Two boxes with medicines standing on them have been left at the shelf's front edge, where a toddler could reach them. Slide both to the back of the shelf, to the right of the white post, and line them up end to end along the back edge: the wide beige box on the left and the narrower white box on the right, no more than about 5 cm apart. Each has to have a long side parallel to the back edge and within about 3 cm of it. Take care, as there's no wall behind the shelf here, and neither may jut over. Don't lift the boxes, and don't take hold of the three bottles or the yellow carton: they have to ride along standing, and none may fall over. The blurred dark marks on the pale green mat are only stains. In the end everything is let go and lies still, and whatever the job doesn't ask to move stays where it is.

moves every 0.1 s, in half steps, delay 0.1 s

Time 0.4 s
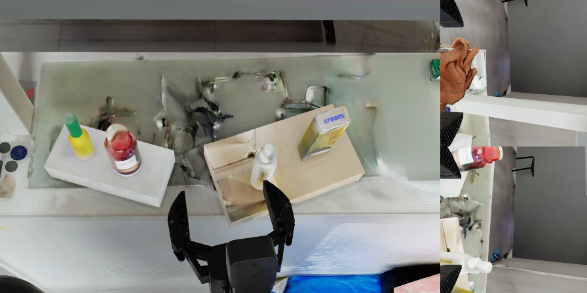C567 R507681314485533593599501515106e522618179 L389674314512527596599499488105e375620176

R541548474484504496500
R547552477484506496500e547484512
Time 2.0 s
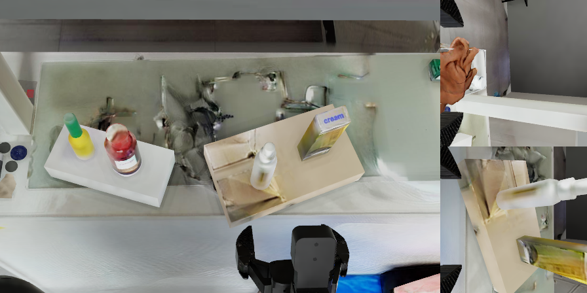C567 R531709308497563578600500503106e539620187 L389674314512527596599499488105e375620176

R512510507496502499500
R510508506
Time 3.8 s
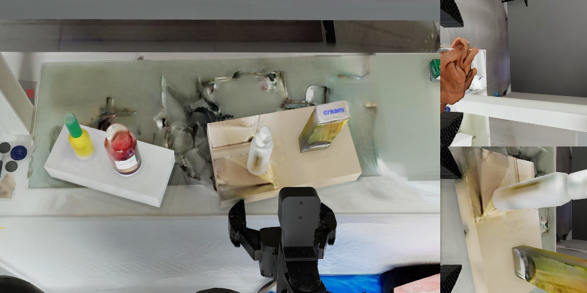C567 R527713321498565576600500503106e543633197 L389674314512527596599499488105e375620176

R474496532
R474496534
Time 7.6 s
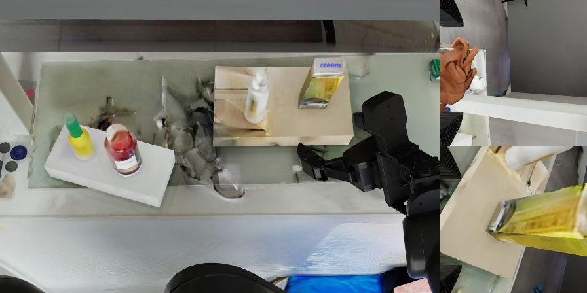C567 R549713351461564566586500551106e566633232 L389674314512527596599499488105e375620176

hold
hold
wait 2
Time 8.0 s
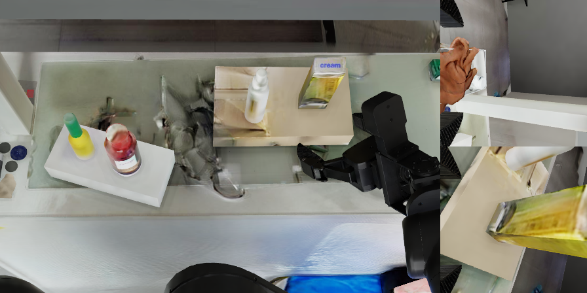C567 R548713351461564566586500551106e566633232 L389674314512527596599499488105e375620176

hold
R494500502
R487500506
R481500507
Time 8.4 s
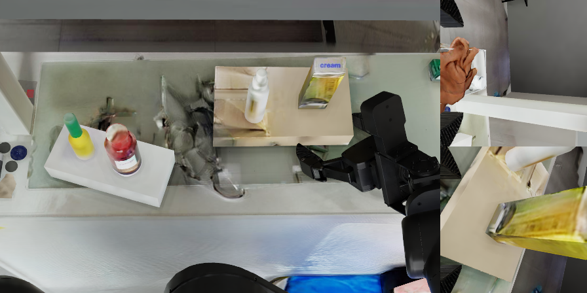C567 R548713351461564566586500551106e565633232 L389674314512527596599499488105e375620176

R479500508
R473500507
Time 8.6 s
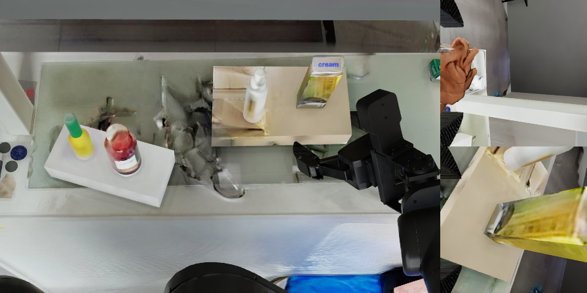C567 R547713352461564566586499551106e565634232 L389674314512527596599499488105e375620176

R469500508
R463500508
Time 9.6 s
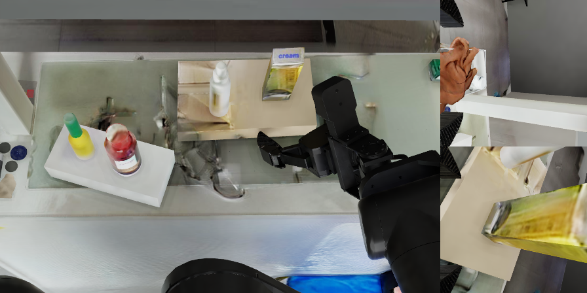C567 R531713356461565565585499552106e564638236 L389674314512527596599499488105e375620176

R462500504
R472500504
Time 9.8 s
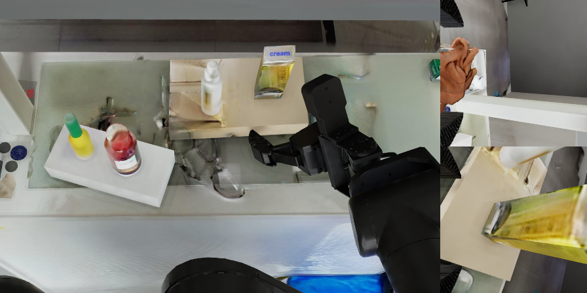C567 R527713357461564565585499552107e563638237 L389674314512527596599499488105e375620176

R478502502
R480502501
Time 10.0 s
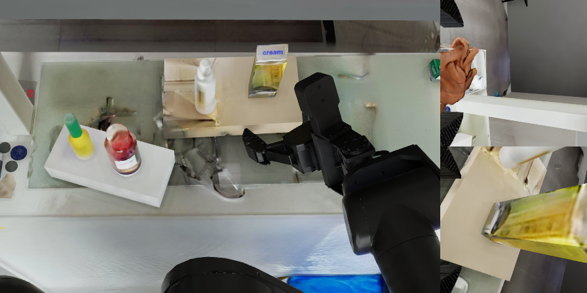C567 R526713358460564565585500552107e563639237 L389674314512527596599499488105e375620176

R477502500
R479502500
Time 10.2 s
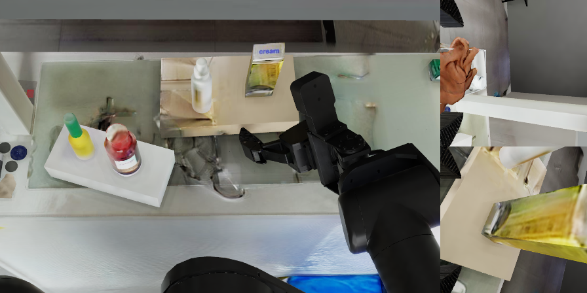C567 R524713358460564565585500552107e563640238 L389674314512527596599499488105e375620176

R480502501
R480500501
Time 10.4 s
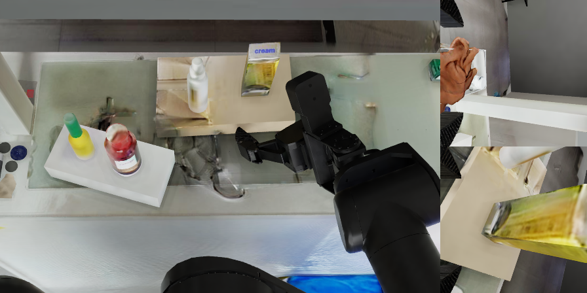C567 R523713358460564565585500552107e562640238 L389674314512527596599499488105e375620176

R484500500
R489500499
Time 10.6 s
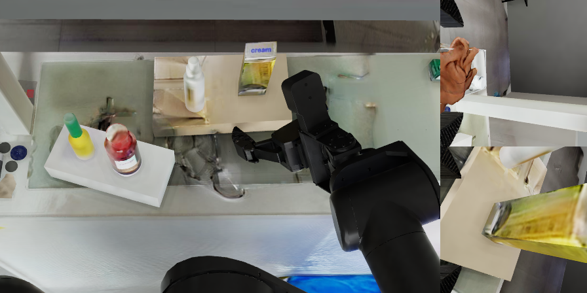C567 R521713358460564565585500552107e562641238 L389674314512527596599499488105e375620176

R494500500
R494500500
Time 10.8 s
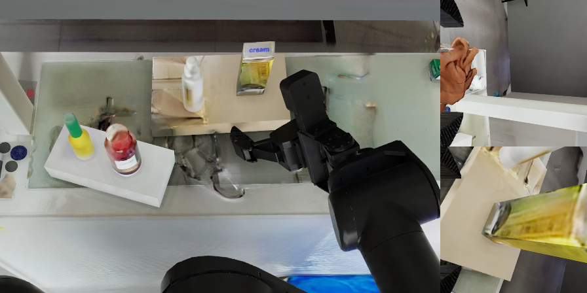C567 R521713358460564565585500552107e562641238 L389674314512527596599499488105e375620176

R496500499
R498502499
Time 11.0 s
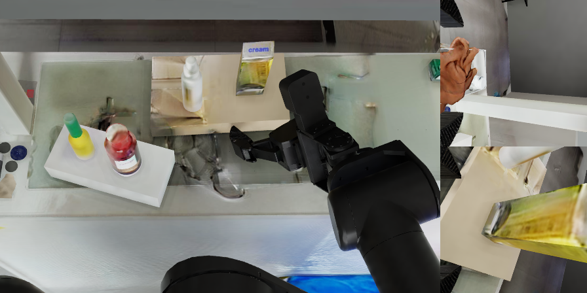C567 R521713358460564565585500552107e562641238 L389674314512527596599499488105e375620176

R498502499
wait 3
R492500500
R484500502
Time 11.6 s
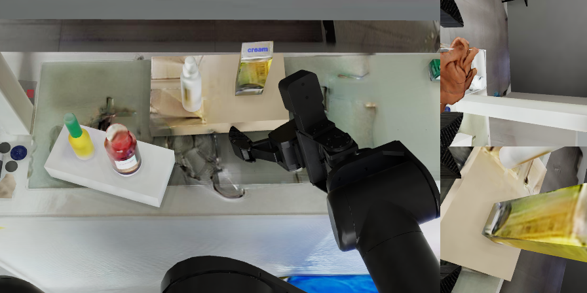C567 R520713358460564565585500552107e562641239 L389674314512527596599499488105e375620176

R474500505500502500500
R471498508500504500500
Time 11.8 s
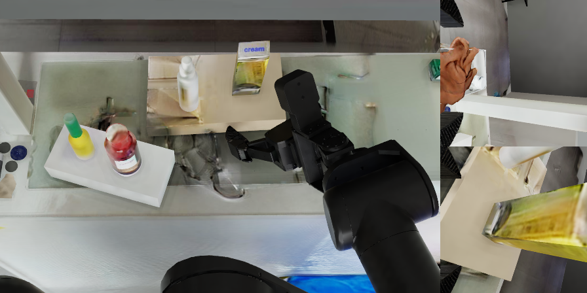C567 R519713359460565565586500552107e561642239 L389674314512527596599499488105e375620176

R465498508
R467496507500502500500
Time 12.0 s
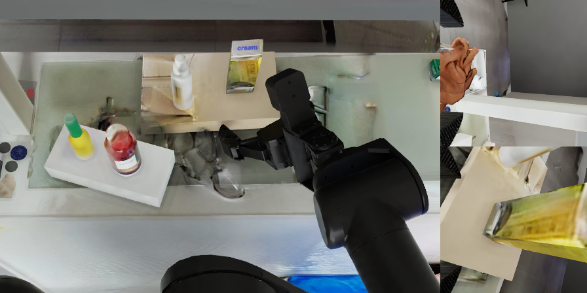C567 R515713359462565566586500550107e560644240 L389674314512527596599499488105e375620176

R479498506
R483498505
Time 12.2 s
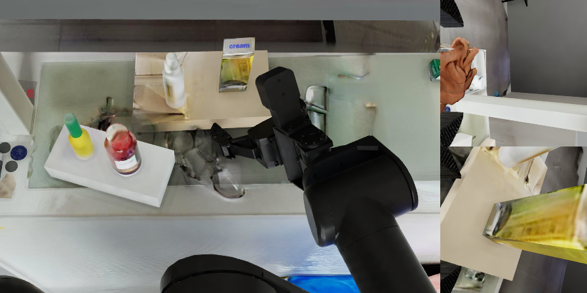C567 R512713360462565566587500550107e559645240 L389674314512527596599499488105e375620176

R485498506
R483498505502502499500
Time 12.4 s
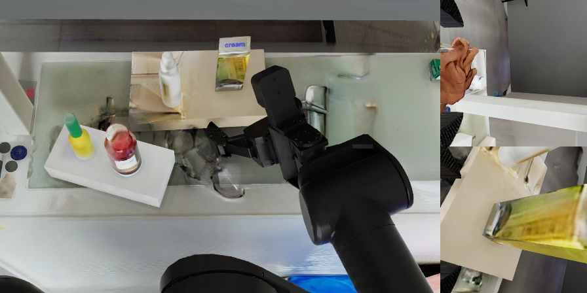C567 R511713360462565566587500550107e558646241 L389674314512527596599499488105e375620176

R485498506
R485498504
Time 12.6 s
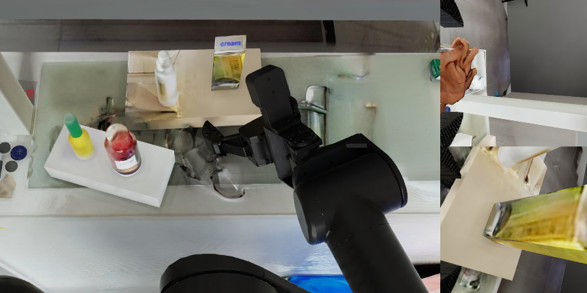C567 R509713361463564567587500549107e557646241 L389674314512527596599499488105e375620176

R487498504
R488498503
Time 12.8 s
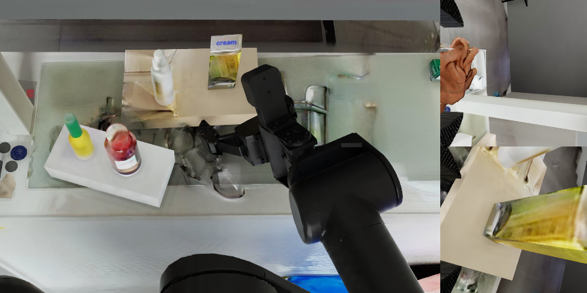C567 R508713361463564567587500549107e557647241 L389674314512527596599499488105e375620176

R494498502
hold
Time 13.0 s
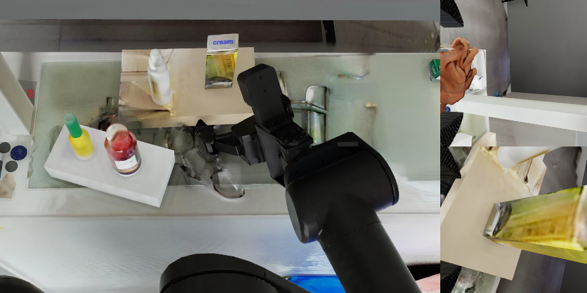C567 R507713361463564567587500549107e557647242 L389674314512527596599499488105e375620176

hold
hold
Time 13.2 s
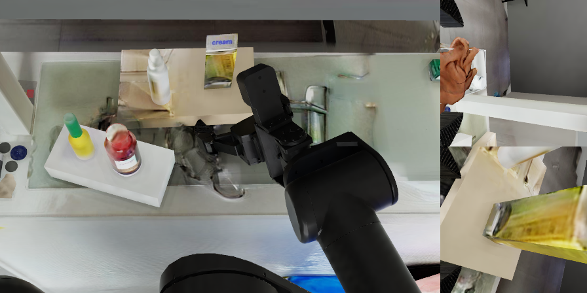C567 R507713361463564567587500549107e557647241 L389674314512527596599499488105e375620176

R509498489
R518496476498498501500
R527496453498492499500
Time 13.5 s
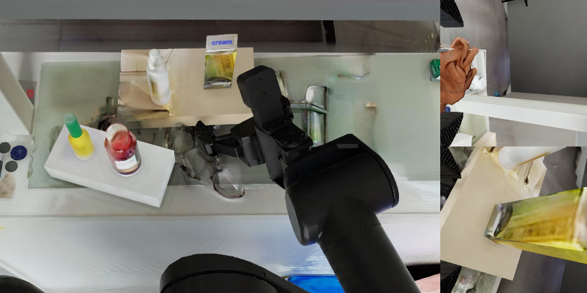C567 R508713358462565566587501550107e558646239 L389674314512527596599499488105e375620176

R533492439499488496500
R528496445497488497500
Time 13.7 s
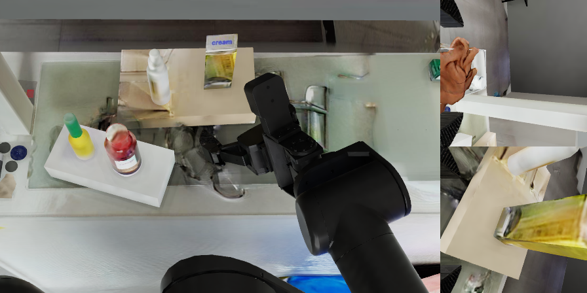C567 R509712354460565565585501553107e560643237 L389674314512527596599499488105e375620176

R517496441497480497500
R507492436497472497500
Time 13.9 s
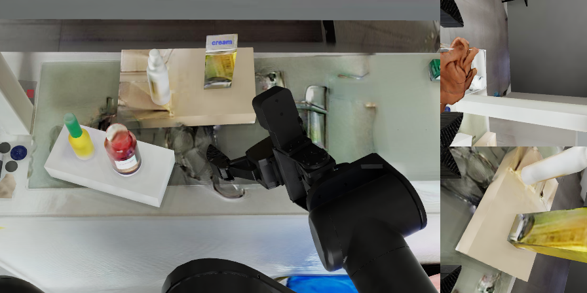C567 R511711347455566561581501559107e563637233 L389674314512527596599499488105e375620176

R507496450497478497500
R498498455499476496500
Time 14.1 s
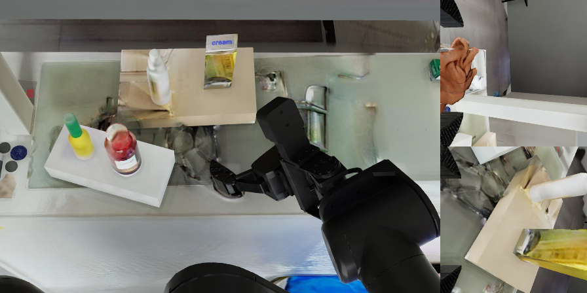C567 R511711341450567555575501566107e566633231 L389674314512527596599499488105e375620176

R486494450499468496500
R475496447496462495500
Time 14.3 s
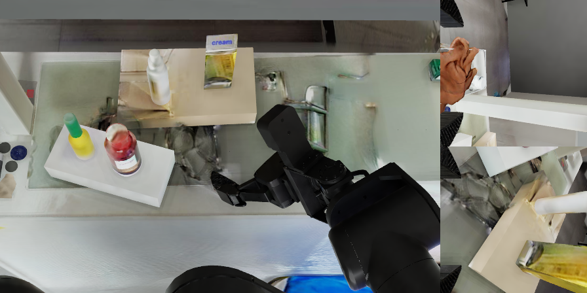C567 R509711336445568549567501574107e568629232 L389674314512527596599499488105e375620176

R468496453498462494500
R451496459499462496500
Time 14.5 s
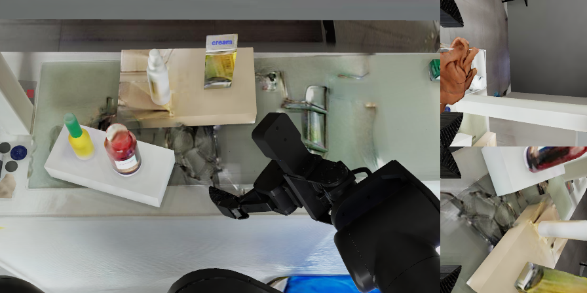C567 R506710331440569541557500582107e570626234 L389674314512527596599499488105e375620176

R442500464499464496500
R460496482499476498500
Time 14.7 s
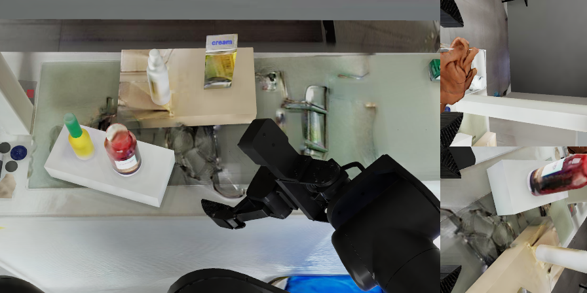C567 R502710328437570534548501588107e571624236 L389674314512527596599499488105e375620176

R463496494500482500500
R462498498501484498500
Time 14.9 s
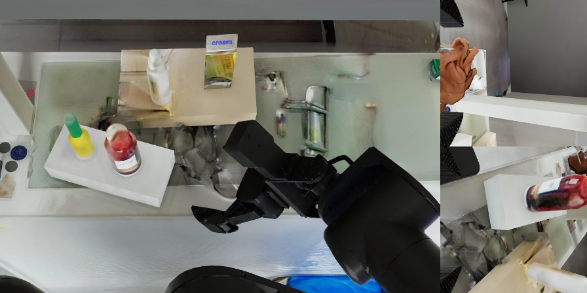C567 R497710326435570529541501591107e572624239 L389674314512527596599499488105e375620176

R465500499501486498500
R469498500500490500500
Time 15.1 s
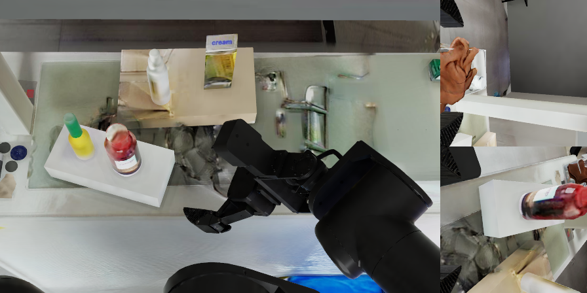C567 R493710325434570526536500593107e571626241 L389674314512527596599499488105e375620176

R475498501500492500500
R484498500502494499500
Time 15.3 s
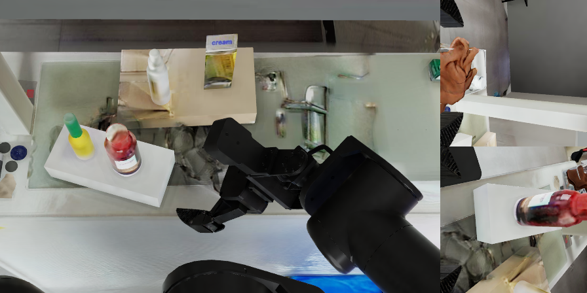C567 R490710325433570523533501594107e571627243 L389674314512527596599499488105e375620176

R488498503
R488500503500496500500
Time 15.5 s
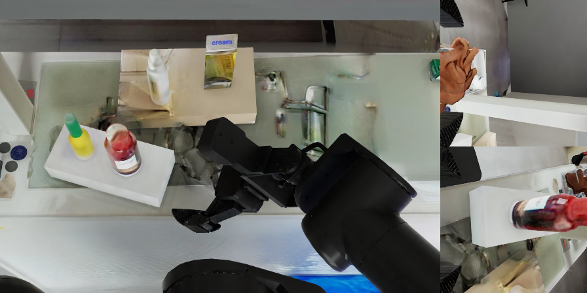C567 R489710325432570522531500595107e570628244 L389674314512527596599499488105e375620176

R486500502
R488500503500496500500
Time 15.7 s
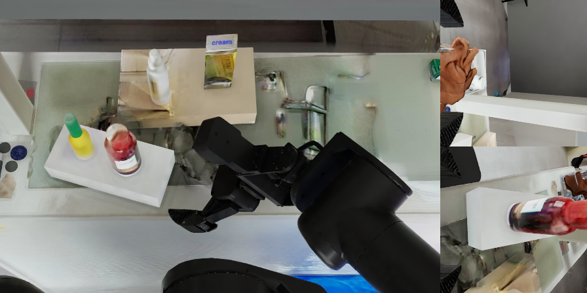C567 R487710325432570521530500595107e570629244 L389674314512527596599499488105e375620176

R488500503
R493500504
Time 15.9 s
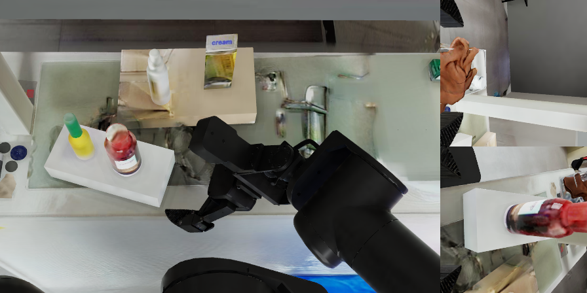C567 R485710325431570520529501596107e570630245 L389674314512527596599499488105e375620176

hold
hold
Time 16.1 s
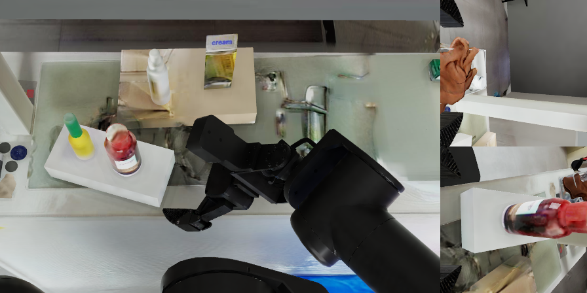C567 R485710325431570520529501596107e569630245 L389674314512527596599499488105e375620176

R503500503
R503500503
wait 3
R488504503499498498500
R475506507
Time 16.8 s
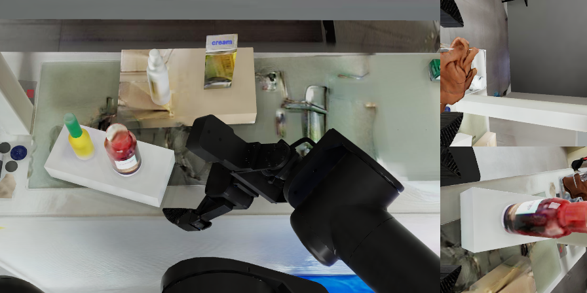C567 R485710326432571520528500596107e569631245 L389674314512527596599499488105e375620176

R455504510502498499500
R445502513
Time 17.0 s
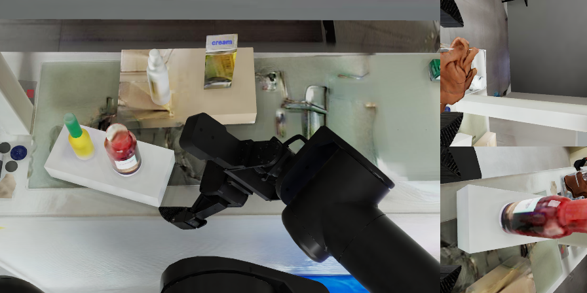C567 R482711326433571520528500596107e568634246 L389674314512527596599499488105e375620176

R449500512501498502494
R461498511501498502494
